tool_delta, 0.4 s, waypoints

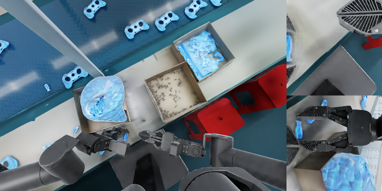R -12 634 -84, -91 38 18, 19 -1 98, 3. L -100 688 -114, 41 91 -9, -21 0 -98, 54. Camera 701, -1 99 16, 100 1 0

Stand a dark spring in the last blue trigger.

R500500500500500500497 L496510472509513483501
